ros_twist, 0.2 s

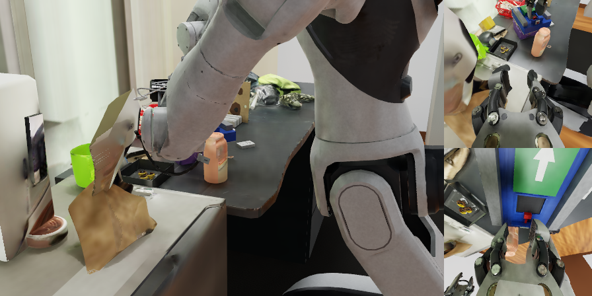R 402 -68 120, 0 -1 -100, -54 -84 0, 46. L 309 258 180, 43 -80 -42, -88 -47 0, 34. Camera -169 1136 543, 36 -86 -35, -92 -39 -1

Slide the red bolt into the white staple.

right_twist: {linear: {x: 0.001, y: -0.005, z: 0.003}, angular: {x: -0.02, y: -0.02, z: 1.62}}
right_gripper: {position: 0.046}
left_twist: {linear: {x: 0.000, y: 0.000, z: 0.000}, angular: {x: 0.00, y: 0.00, z: 0.00}}
left_gripper: {position: 0.033}
